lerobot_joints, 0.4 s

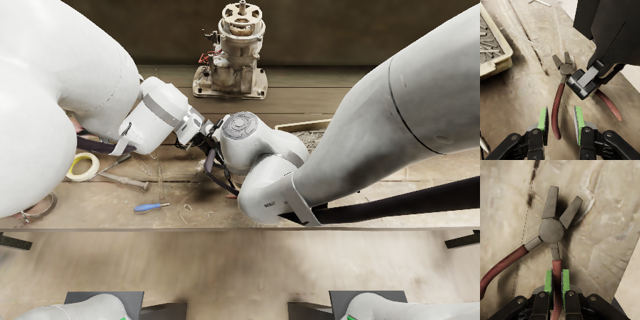R joints 10 17 31 -140 -25 149 137, 344 -37 35, 1 -10 -100, -96 -28 2, 13. L joints -36 29 16 -121 -70 112 144, 425 1 73, -36 -72 -59, -91 42 5, 36. Camera 78 -3 702, 50 -1 -87, 0 -100 1
{"right_j1.pos": 10.1, "right_j2.pos": 16.7, "right_j3.pos": 31.1, "right_j4.pos": -140.4, "right_j5.pos": -24.9, "right_j6.pos": 149.2, "right_j7.pos": 137.0, "right_grip.pos": 14, "left_j1.pos": -35.5, "left_j2.pos": 28.8, "left_j3.pos": 15.8, "left_j4.pos": -120.7, "left_j5.pos": -69.7, "left_j6.pos": 112.2, "left_j7.pos": 143.8, "left_grip.pos": 41}

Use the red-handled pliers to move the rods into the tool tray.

{"right_j1.pos": 13.1, "right_j2.pos": 17.8, "right_j3.pos": 28.9, "right_j4.pos": -138.9, "right_j5.pos": -28.6, "right_j6.pos": 147.8, "right_j7.pos": 141.9, "right_grip.pos": 0, "left_j1.pos": -33.7, "left_j2.pos": 31.7, "left_j3.pos": 14.3, "left_j4.pos": -118.0, "left_j5.pos": -72.1, "left_j6.pos": 109.8, "left_j7.pos": 148.1, "left_grip.pos": 41}
